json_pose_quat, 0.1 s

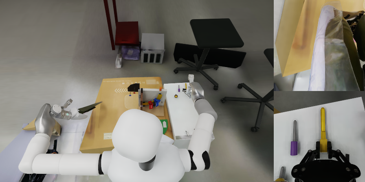R 668 -424 20, 58 -11 -81, -17 -98 1, 15. L 384 417 113, 19 -48 -86, 19 -84 51, 70. Camera -160 33 1250, 56 -1 -83, -4 -100 -1
{"right": {"position": [0.668, -0.424, 0.020], "rotation": [0.030, 0.947, -0.082, 0.310], "gripper": 0.015}, "left": {"position": [0.384, 0.417, 0.113], "rotation": [0.259, 0.956, 0.120, 0.068], "gripper": 0.070}}

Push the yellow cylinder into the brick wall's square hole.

{"right": {"position": [0.659, -0.411, 0.046], "rotation": [0.020, 0.942, -0.080, 0.324], "gripper": 0.000}, "left": {"position": [0.384, 0.418, 0.113], "rotation": [0.259, 0.956, 0.121, 0.068]}}
